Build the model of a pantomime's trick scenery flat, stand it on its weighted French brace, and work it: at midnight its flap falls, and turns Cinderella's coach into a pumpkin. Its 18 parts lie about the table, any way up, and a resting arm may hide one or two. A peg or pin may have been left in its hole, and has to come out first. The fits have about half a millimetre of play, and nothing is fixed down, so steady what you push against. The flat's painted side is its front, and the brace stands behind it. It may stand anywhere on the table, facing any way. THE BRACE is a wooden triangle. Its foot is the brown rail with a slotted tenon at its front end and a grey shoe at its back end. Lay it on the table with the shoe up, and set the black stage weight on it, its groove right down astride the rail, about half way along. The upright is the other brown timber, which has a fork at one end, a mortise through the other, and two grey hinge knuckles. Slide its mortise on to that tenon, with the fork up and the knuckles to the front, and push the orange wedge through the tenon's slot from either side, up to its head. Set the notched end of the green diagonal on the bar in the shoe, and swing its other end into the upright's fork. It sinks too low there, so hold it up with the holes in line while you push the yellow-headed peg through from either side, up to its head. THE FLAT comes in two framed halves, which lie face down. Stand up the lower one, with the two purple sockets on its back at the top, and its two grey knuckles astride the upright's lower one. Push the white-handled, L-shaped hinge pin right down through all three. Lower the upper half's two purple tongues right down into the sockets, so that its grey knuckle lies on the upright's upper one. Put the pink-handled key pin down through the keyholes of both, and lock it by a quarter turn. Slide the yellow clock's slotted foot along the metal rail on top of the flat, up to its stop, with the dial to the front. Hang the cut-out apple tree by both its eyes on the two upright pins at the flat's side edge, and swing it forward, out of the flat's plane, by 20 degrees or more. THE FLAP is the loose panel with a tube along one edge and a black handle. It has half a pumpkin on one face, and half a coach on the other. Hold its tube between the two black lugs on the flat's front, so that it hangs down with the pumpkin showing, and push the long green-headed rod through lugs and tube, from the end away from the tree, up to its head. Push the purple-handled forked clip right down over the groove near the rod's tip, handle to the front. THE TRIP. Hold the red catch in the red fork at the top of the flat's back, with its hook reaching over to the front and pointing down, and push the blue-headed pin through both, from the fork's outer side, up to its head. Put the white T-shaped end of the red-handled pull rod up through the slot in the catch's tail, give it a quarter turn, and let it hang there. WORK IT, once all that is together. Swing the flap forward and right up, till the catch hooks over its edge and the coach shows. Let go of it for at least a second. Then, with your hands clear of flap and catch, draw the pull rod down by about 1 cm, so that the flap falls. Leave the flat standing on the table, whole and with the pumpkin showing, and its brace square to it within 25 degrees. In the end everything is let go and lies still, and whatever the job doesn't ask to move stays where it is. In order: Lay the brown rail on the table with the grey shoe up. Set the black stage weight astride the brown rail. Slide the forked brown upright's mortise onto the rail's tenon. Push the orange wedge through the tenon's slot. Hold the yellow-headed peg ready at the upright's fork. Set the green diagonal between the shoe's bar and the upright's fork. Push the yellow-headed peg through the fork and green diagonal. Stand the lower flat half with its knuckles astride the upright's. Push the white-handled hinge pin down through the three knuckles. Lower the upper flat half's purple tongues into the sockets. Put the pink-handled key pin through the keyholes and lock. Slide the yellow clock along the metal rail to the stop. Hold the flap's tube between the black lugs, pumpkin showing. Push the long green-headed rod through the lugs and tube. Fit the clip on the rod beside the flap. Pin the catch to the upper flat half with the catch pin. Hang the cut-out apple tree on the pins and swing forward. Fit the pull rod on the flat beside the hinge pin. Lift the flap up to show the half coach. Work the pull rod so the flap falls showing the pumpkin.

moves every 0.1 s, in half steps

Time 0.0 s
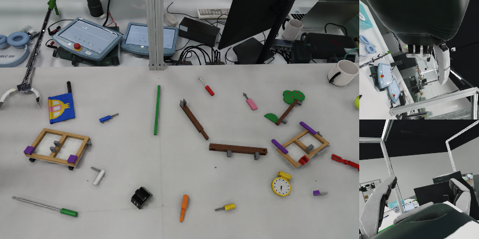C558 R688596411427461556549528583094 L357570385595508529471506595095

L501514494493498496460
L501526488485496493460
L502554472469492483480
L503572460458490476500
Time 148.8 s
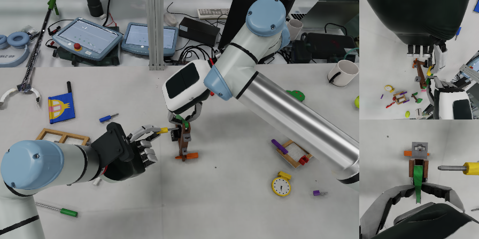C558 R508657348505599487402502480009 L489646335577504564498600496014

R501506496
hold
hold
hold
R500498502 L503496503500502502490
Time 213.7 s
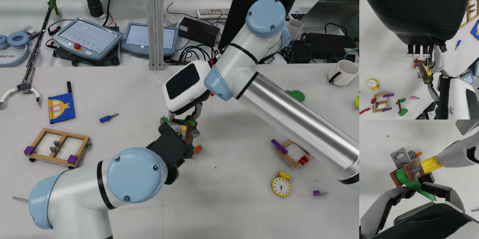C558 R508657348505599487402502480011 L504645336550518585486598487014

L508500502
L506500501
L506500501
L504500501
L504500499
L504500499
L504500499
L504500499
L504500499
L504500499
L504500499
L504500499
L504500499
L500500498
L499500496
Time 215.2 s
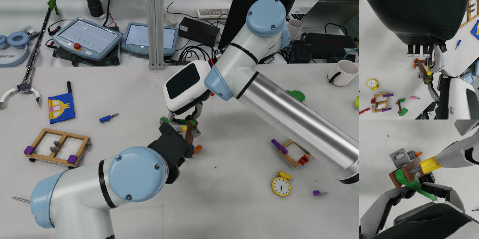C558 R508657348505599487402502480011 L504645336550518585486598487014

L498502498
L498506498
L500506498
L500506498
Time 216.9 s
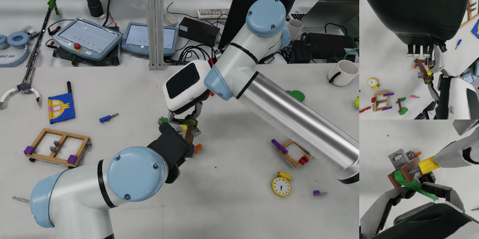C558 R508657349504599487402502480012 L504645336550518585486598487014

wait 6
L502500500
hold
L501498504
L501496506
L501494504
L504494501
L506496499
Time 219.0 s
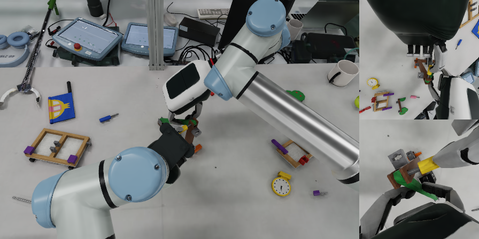C558 R508657349505599487402502480012 L505645336550518585487598487014

L498504508
L498500508
L498498508
R499500496 L500500500
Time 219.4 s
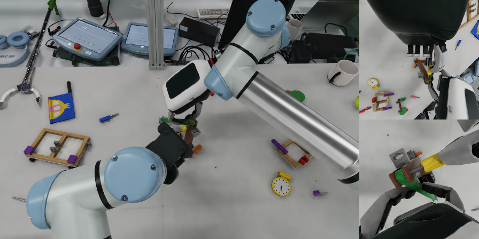C558 R508657349504599487402502480012 L504645336550518585486598487015

R499498494 L500500500
R497498493 L497492485
R499498494 L503506486
L504508493
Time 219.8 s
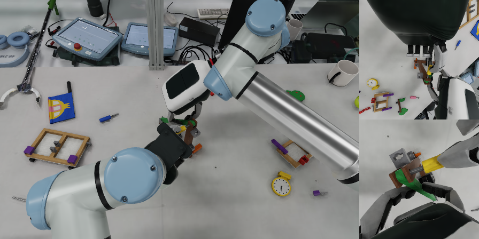C558 R508657348505599487402502480012 L503644336550518585486598487015

L503506495
L502502498
L502502498
L502502498
L502502498
hold
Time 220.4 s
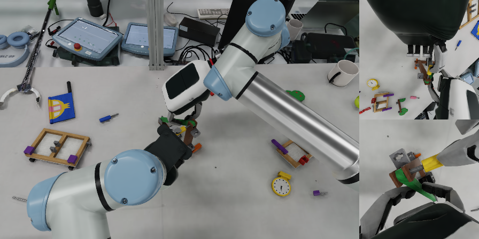C558 R508657348505599487402502479012 L503645335550518585486598488015

hold
hold
L502500498500500500514
L502500498500500500505
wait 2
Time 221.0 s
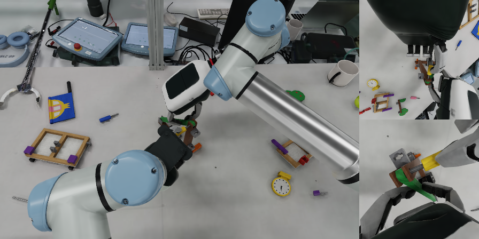C558 R508657348505599487402502479012 L504645335550518585486598487017

hold
hold
L499498496500500500513
L497496493500500500513
L497496493500500500508
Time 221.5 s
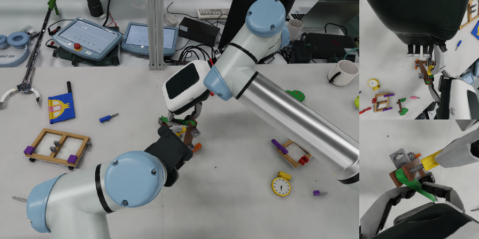C558 R508657348505599487402502479012 L504645334550518585486598487022

L497498497500500500505
hold
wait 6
L492498488
L485496476
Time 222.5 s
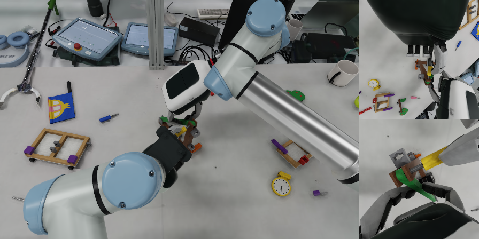C558 R508657348505599487402502480012 L503644333550518585486598487023

L478492462
L476492460500498498500
L480494471499486485500
L485498484498476475500
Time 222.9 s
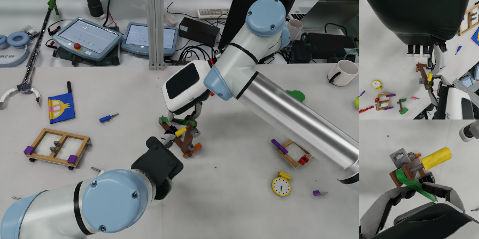C558 R508657348505599487402502480012 L499643327546516587492599487023

L495506503494464462500
L500512510491458457500
L501522515488456454500
L497524514487458456500
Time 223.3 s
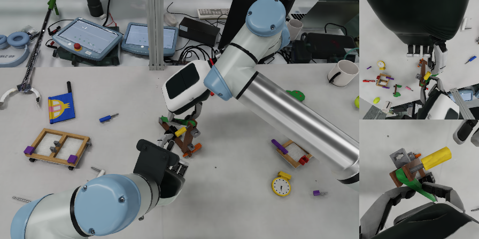C558 R508657348505599487402502480012 L498645328529511595519597483023

L498532510485460456500
L500536508485460456500
L505548507481460457500
L508554508479460456500
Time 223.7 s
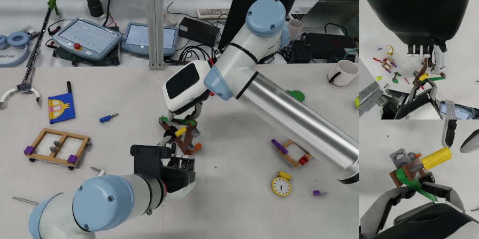C558 R508657348505599487402502480012 L499653330505517598553583483023

L515574506470456450500
L522586503468454443500
L523594499463456444500
L528586496464462449500
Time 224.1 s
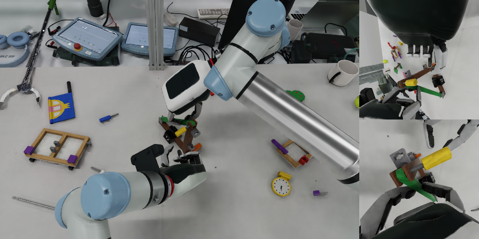C558 R508657348505599487402502480012 L502668329488539591581557487023

L522572495468472460500
L520560492473478465500
L512538494483486478500
L509526496487490485500
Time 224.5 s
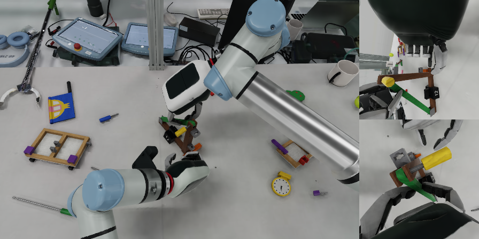C558 R508657348505599487402502480012 L505679328485555582592538491023

L506508499495496493500
L504502501
L502498502
hold
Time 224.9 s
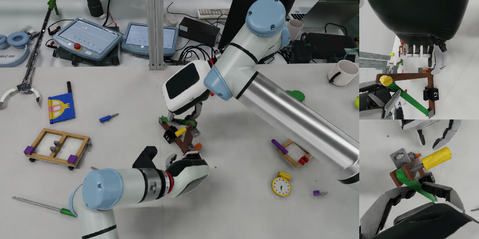C558 R508657348505599487402502480012 L506679328486557581593535492023

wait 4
L501484496503502505500
L502468490506504510500
L498432481516510520500
L495410478522516528500
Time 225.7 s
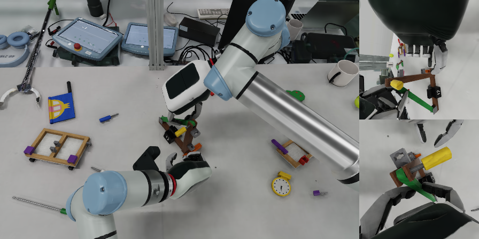C558 R508657348505599487402502480012 L506672326484550585590543491023

L485392486532528540500
L480396498536534549500
L480414506536538551500
L486432509532536548500
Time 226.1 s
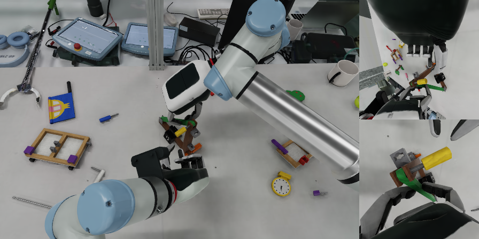C558 R508657348505599487402502480012 L502654326492527596570570486023

L491450510525534543500
L496456509523534542500
L499466506518532539500
L499470504516530537500
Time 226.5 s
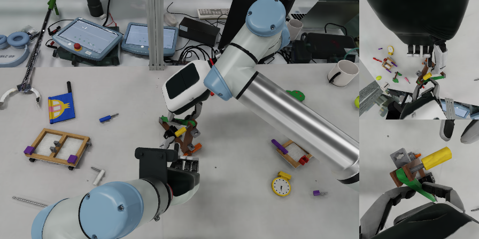C558 R508657348505599487402502480012 L501647327508513599545588485023

L500476500513528534500
L500480500513528532500
L501482496511528531500
L501486496509528531500
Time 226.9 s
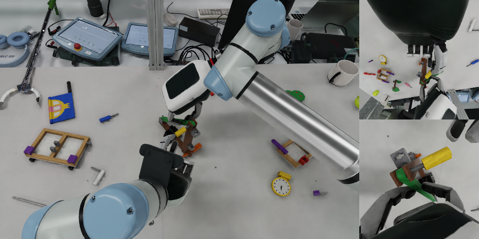C558 R508657348505599487402502480012 L500644327523508597523596486023

L499488494507528530500
L499490494506526528500
L499490494506524526500
L500492492505520524500
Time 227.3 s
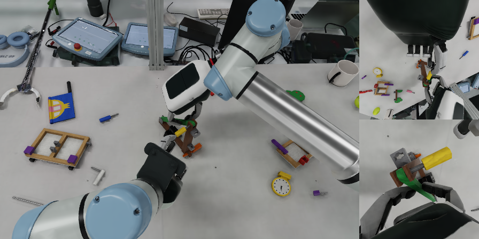C558 R508657348505599487402502480012 L500643327536510593505599488023

L500496492504518519500
L500496492502516517500
L499496494501514513500
L499496494502510511500
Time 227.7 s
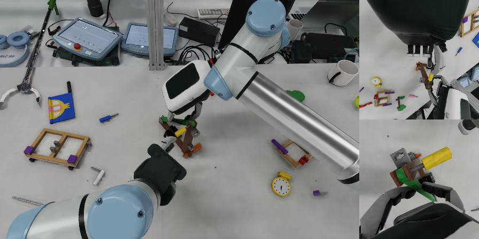C558 R508657348505599487402502480012 L500643325545513588492599490023

L500498498501504504500
L500498500
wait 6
L504500509
L510502521498502500500
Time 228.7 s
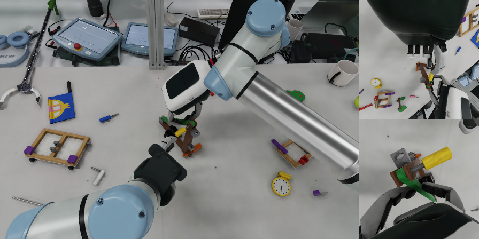C558 R508657348505599487402502480012 L500643326546513588490599490023

L515504532
L517506535
L516506530
L512504527
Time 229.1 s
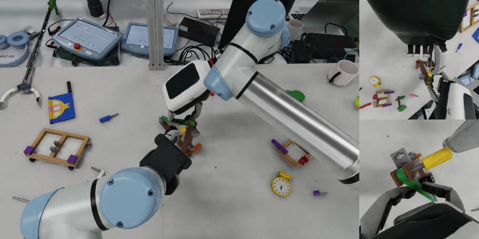C558 R508657348505599487402502480012 L503644331546514588490599489023

L510502519
L509500516
R495502495 L506498510
R493502494 L504498509
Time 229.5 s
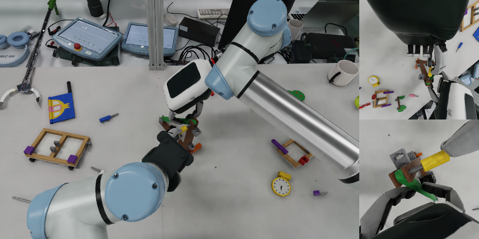C558 R508657349505599488402502480012 L504644332546515587490599489023

R494502492 L503498507
R494500492 L503498507
R494500492 L503498505
R494500490 L503498507502502500495
R494500490 L505500507502502500495
